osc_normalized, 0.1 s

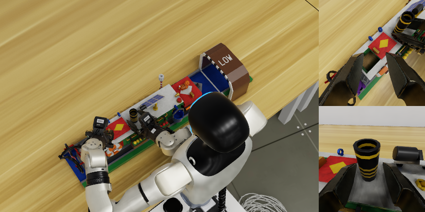R 311 39 118, 96 11 -27, 12 -99 2, 44. L 303 156 173, 48 -53 -70, -74 -67 0, 35. Camera -308 417 1554, 37 -29 -88, -62 -79 0

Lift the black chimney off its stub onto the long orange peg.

[0.000, -0.003, 0.001, 0.000, 0.000, 0.000, -0.11, 0.000, 0.000, 0.000, 0.000, 0.000, 0.000, 0.10]
